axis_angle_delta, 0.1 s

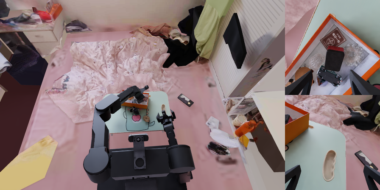R 442 -222 101, 94 1 -34, 12 -95 29, 99. L 604 -28 108, 26 -22 -94, -87 -47 -14, 55. Camera -150 -9 1304, 54 -3 -84, -7 -100 -1

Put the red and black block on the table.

left position: -0.1 0.0 -0.2; rotation: 0.07 1.00 -0.05 0.5; gripper: 5.6
